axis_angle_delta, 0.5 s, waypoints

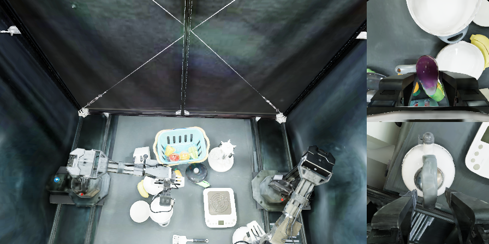R -236 -315 121, -5 12 -99, 91 42 1, 39. L 6 64 85, -3 3 -100, 2 100 3, 31. Camera -217 14 1241, 44 -1 -90, 2 -100 3

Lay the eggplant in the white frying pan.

right position: 0.0 0.1 1.9; rotation: 0.31 0.91 0.28 0.6
left position: 0.4 7.4 -4.7; rotation: -0.18 0.02 -0.98 12.7; gripper: 2.1
